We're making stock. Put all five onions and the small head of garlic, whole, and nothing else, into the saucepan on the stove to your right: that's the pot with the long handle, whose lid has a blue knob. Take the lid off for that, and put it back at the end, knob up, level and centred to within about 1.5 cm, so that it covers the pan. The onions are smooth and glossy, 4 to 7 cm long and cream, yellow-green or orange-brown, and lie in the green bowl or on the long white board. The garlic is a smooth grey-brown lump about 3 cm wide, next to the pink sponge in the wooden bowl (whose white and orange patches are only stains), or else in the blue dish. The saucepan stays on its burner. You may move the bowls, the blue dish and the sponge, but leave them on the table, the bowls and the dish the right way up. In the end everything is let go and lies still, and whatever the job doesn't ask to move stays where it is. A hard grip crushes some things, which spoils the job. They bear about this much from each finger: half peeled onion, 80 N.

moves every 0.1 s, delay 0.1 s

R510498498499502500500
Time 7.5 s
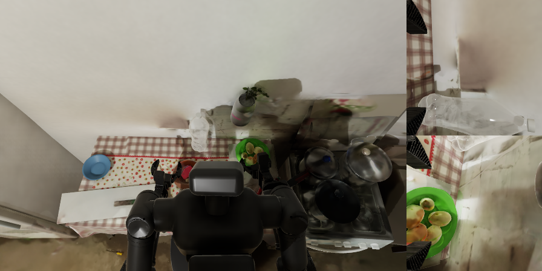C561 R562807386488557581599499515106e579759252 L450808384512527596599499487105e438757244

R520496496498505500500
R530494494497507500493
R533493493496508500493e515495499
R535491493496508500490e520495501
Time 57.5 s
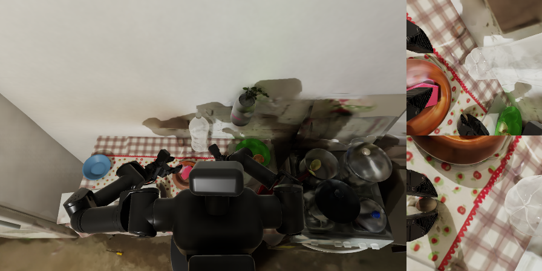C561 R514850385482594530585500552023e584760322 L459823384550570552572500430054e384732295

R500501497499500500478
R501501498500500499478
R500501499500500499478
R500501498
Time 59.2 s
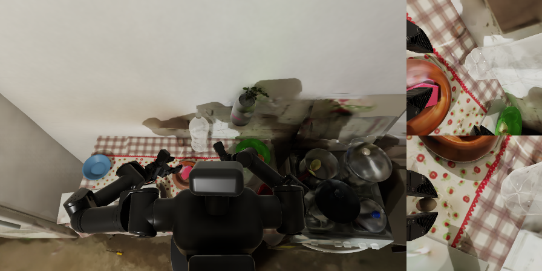C561 R523837384486593534591498542023e592760315 L459823384550570552572500430054e384732295

R533482503505513501490
R532482503505513502490
R533482503505514501490e513500473
R533483502505514501490e511500473
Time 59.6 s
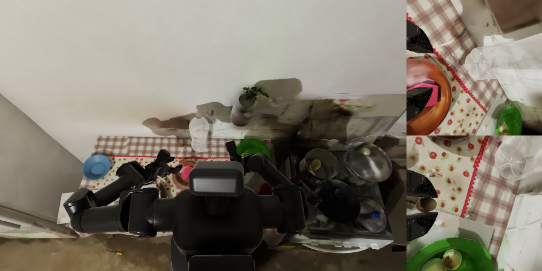C561 R535831384491591541596497526023e599759306 L459823384550570552572500430054e384732295

R531482502505514502490
R534482502504513501490
R533483502504512500490
R534483503504512500490
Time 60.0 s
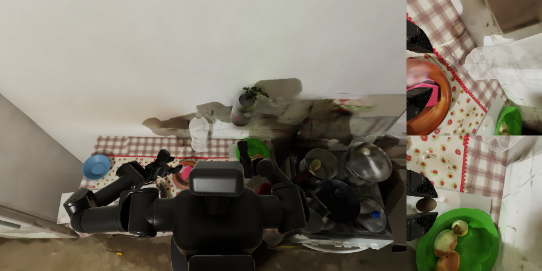C561 R550824384500588548600497506023e605758296 L459823384550570552572500430054e384732295

R533483502504512501490
R535483503504512501490
R535484502504512500490
R535484502503511500490e506495482
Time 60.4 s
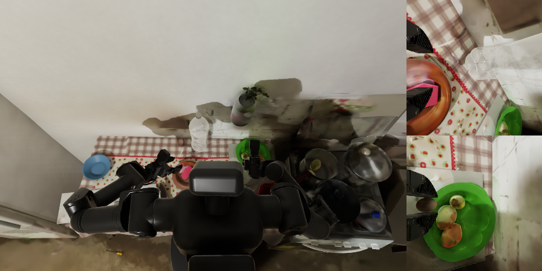C561 R563818385507586551599498489023e610755289 L459823384550570552572500430054e384732295

R534484501503511500490
R535483502503511500490
R534484501503510501490
R536484502502510500490
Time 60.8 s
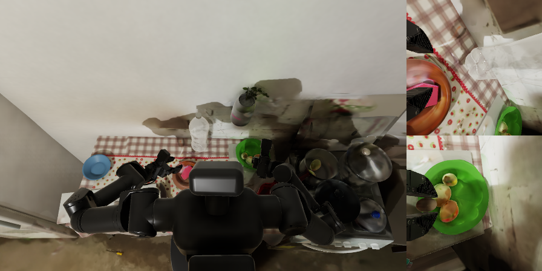C561 R576813384514584552597499475023e613752283 L459823384550570552572500430054e384732295

R536485501502509500490
R536484502502509500490
R536485501502509500490
R536485502502509499490
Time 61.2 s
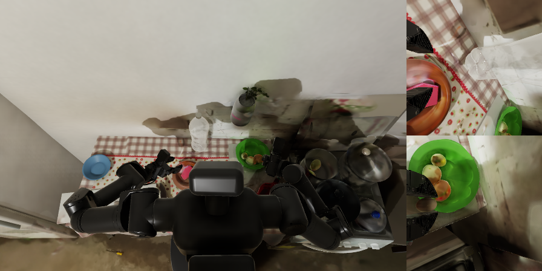C561 R588808384519584551594500465023e616749279 L459823384550570552572500430054e384732295

R536486502501508499490
R537486502501508500490
R538486501501508500490
R537487500501508500490
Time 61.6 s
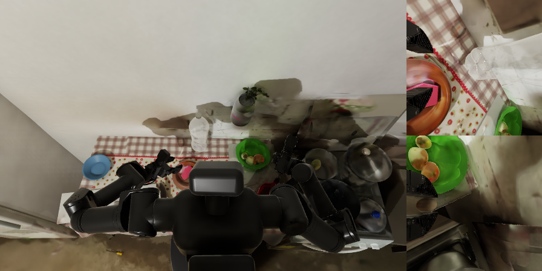C561 R604803383525584548589500454023e619745276 L459823384550570552572500430054e384732295

R538488500501509499490
R538489499501509499490
R537489499501509500490
R538490498501509500490
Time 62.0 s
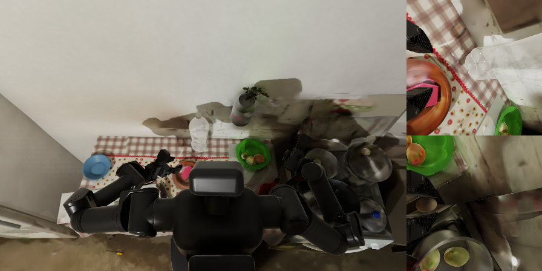C561 R618800382530584545583500444023e621742274 L459823384550570552572500430054e384732295

R539491497501509499490
R538492495500509499490
R537493495500509500490
R538494494501510499490
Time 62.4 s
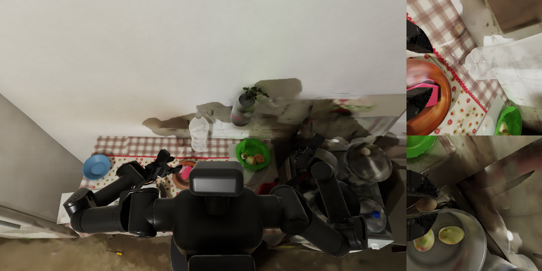C561 R632797380536584541576499435023e622740272 L459823384550570552572500430054e384732295

R537496493501510499490
R536499491501510499490
R536500491502511500490
R535503490501513501490
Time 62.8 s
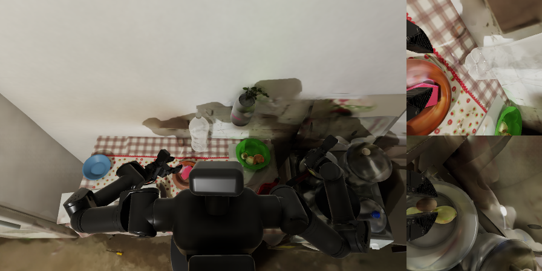C561 R647797376542583536566499425023e621740271 L459823384550570552572500430054e384732295

R536505489501514501490
R532508491501516503490
R529510492500518505490e501503509
R522511496500518506490e502503514
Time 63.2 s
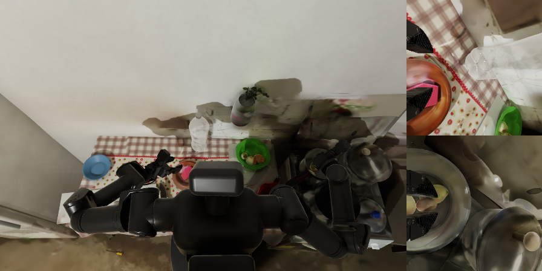C561 R659802371545585526548501412023e620742273 L459823384550570552572500430054e384732295

R518511497500518506490
R512513499499518507490
R509513500499517508490
R505513503500517509490e501502519
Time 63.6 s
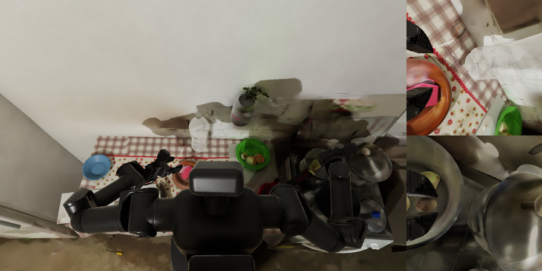C561 R665807369542590512525502403023e620744279 L459823384550570552572500430055e384732295

R504513502500517509490e502500519
R505513502499516508490
R504513502499517509490
R503516503500517509490
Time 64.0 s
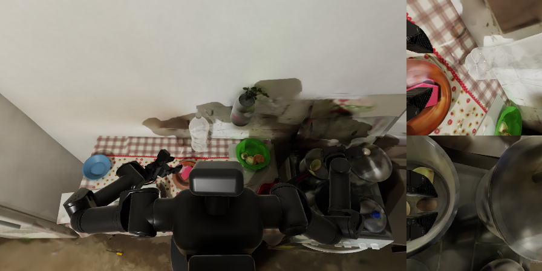C561 R666814368531595502500501400023e620745286 L459823384550570552572500430055e384732295

R503518503500517509490e502498521
R502521503500513507490e503496517
R504519502500507503490
R501518502500505502490
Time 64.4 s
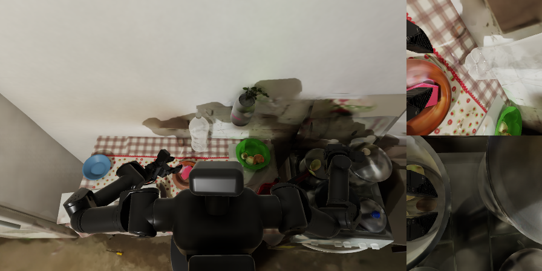C561 R667822368522598496483500401023e620745293 L459823384550570552572500430055e384732295

R500513502500504502490
R500510503
R501508503e505494503
R500507503e506493502
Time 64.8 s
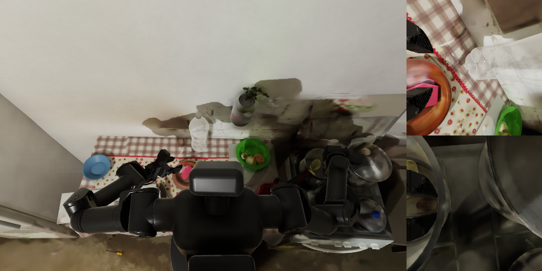C561 R667828369519598496480500402023e619746295 L459823384550570552572500430055e384732295

R503505500
R501507501
R501506503
R500506503
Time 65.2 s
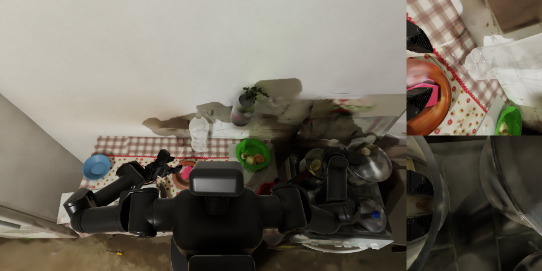C561 R668830368520598495480499402023e620744296 L459823384550570552572500430055e384732295

R500503503
R500500503501500499514e504496500
R500498503501500499513e504495500
R501498501500500499512
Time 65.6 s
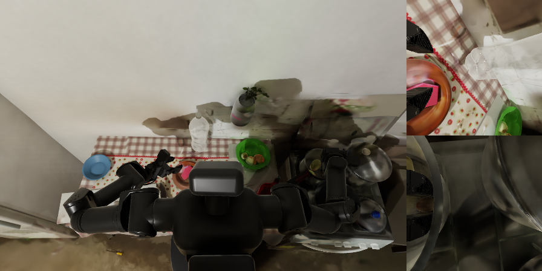C561 R667832369520598496480500402031e620744296 L459823384550570552572500430055e384732295

R500499502500500500505
R501498502
R501498502
hold
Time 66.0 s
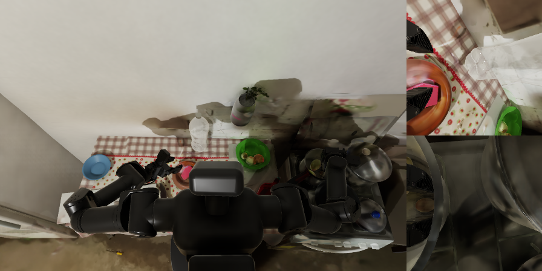C561 R668831369520598496480500402035e621743296 L459823384550570552572500430055e384732295

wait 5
R499489500
R499478500500498500500
R497470502501491499500
R495470502502485499500
R493474502501481499500e518475482
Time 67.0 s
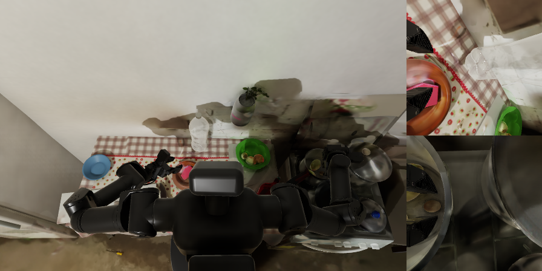C561 R666821370521598499491501400035e625739292 L459823384550570552572500430055e384732295

R493478501501481499500e518472485
R493480499500480499500
R492482499501481499500
R493481501501481499500
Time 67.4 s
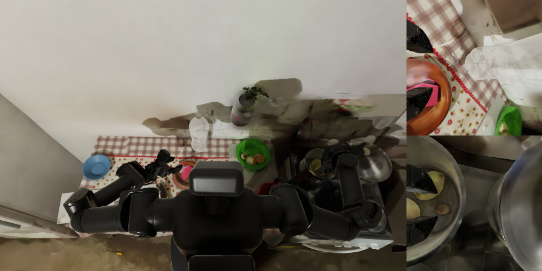C561 R663813371520598506515503401035e630731287 L459823384550570552572500430055e384732295

R492481501501481499500
R492481502502481499500
R491482502502481499500e507482493
R490483503502481498500e505485494
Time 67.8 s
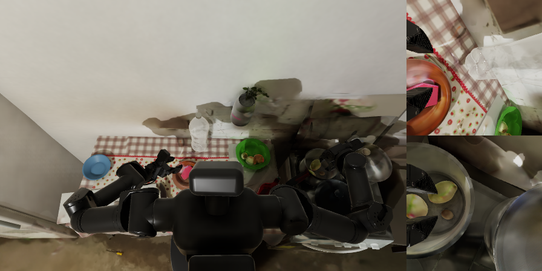C561 R658805373518597515545506411035e633724283 L459823384550570552572500430055e384732295

R489484504503481497500
R486486506504482498500
R485487508505482498500
R483489510507482497500
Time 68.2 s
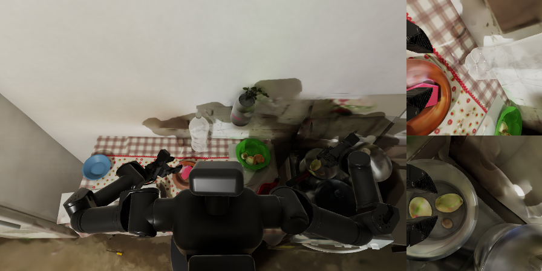C561 R653799375516595525567508426035e634721281 L459823384550570552572500430055e384732295

R482490510508483496500
R479493511508484496505
R478494513509484496505
R475498515511485496507
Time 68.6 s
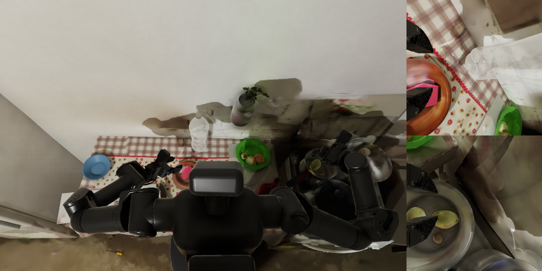C561 R645796381514590541583511446038e632724276 L459823384550570552572500430055e384732295

R475500515512486496505
R473502516512487496505
R473503517513487495500
R470505516513487496505
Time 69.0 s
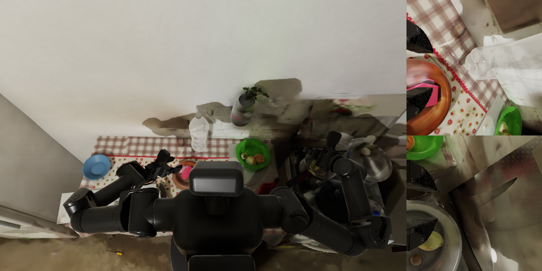C561 R638795387512581557592513463043e629728272 L459823384550570552572500430055e384732295

R470507514512487497500
R471509513510485497506
R471512512508484497500
R472514510505483497506
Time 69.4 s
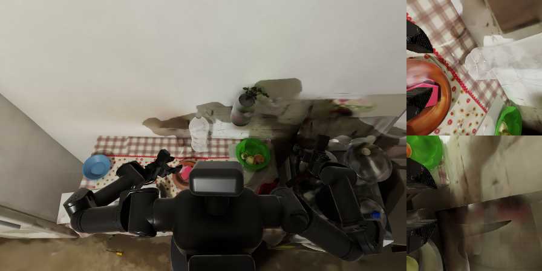C561 R626797394502570572598513485049e627731268 L459823384550570552572500430055e384732295

R474515509504482498500
R477515507503481498506
R479516506501481498500
R481516505499482498505e506498518
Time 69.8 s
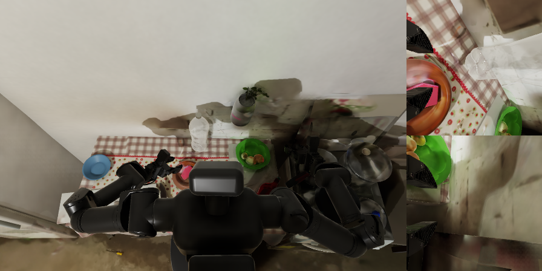C561 R614803399482565574598509515055e629729273 L459823384550570552572500430055e384732295

R482516505499482498500e505499521
R482515504498482499505
R484515503497481498500
R485515503496482498505
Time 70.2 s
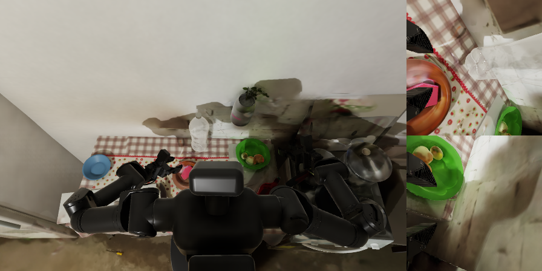C561 R607809400465568565591508541060e631728282 L459823384550570552572500430055e384732295

R486515503496482498500
R486515503496482498505
R487515503495482499500
R487514503494483499505
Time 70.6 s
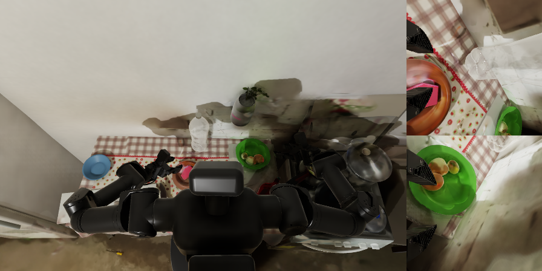C561 R602815399453572550579509561064e631728291 L459823384550570552572500430055e384732295

R487513504495483499500
R486513503495483499500
R487514502494483498500
R487514502493483498505
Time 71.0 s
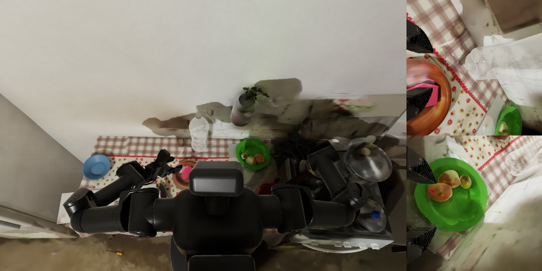C561 R596822398443578527559515580068e626734304 L459823384550570552572500430055e384732295

R487513503494483499500
R492508504497490500500
R494507503497493499500
R494509499495491498500
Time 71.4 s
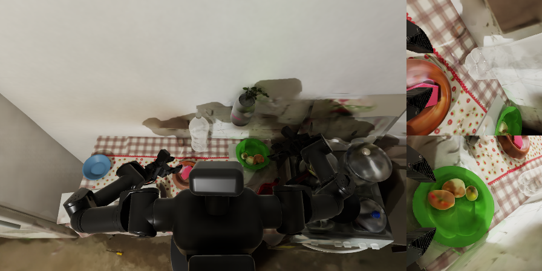C561 R593826398441580512544520587072e620738314 L459823384550570552572500430055e384732295

R491508500496490499500
R494505502498494500500
R496505501498495500500
R496506499497494499500
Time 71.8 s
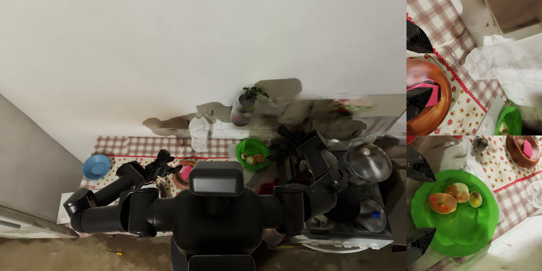C561 R590829398441581501535524591072e615740321 L459823384550570552572500430055e384732295

R495506500497494499500
R495506501497494499500
R496505500497495500500
R497502501
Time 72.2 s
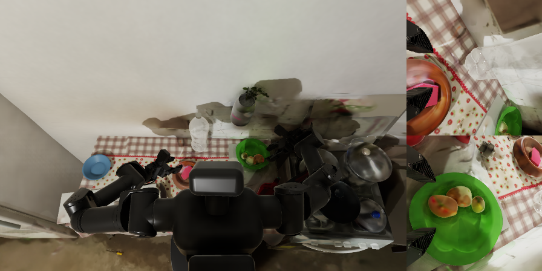C561 R589831398442581493527527592072e611740326 L459823384550570552572500430055e384732295

hold
hold
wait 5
R495509499500500499500
R490517499500499498500
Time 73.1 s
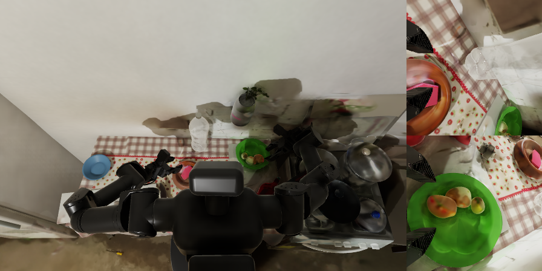C561 R588832398443582493527527592072e609741328 L459823384550570552572500430055e384732295

R486521497
R487519498
R490515499
R493511499
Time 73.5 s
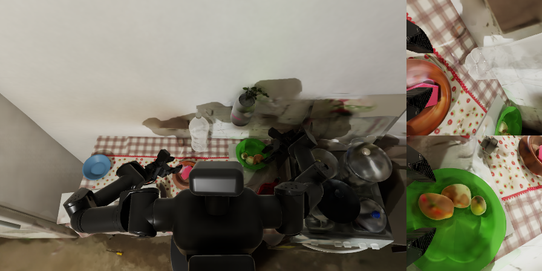C561 R583840397444582492526527593072e605744330 L459823384550570552572500430055e384732295

R495509499
R495508500
R495507500
R496506500
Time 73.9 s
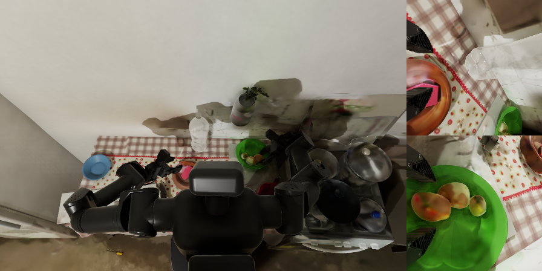C561 R581843397444582492526527593072e602745331 L459823384550570552572500430055e384732295

R497506499
R497507499
R498506499
R499505498499500499460
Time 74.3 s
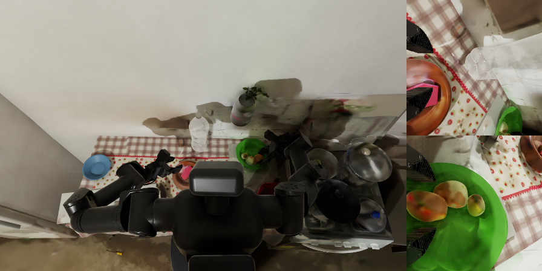C561 R579845397443582492526527593073e600745332 L459823384550570552572500430055e384732295

R501504497499500499460
R501503498499500499460
R501502499500500500460
R500501499500500500460
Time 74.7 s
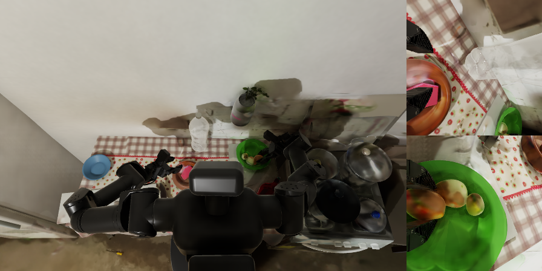C561 R579845397444582491526527593044e599745333 L459823384550570552572500430055e384732295

R500501499500500500460
R500501499500500500460
hold
hold
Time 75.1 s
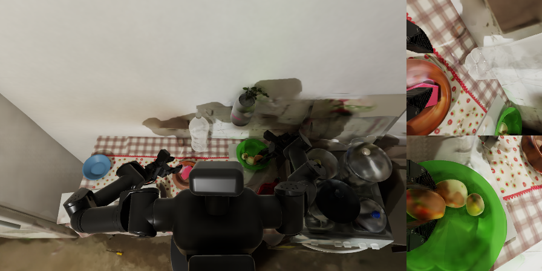C561 R579845397444582492526527593044e600745332 L459823384550570552572500430055e384732295

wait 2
R503490500
R505480500
R511470505501504500490
R513466508503508500490
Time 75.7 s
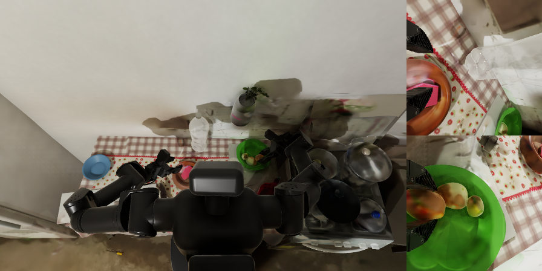C561 R581840397444582492528528592044e606744327 L459823384550570552572500430055e384732295

R518470510504513499490
R519474511504516499490
R519477511504517499490
R519477511505518499490
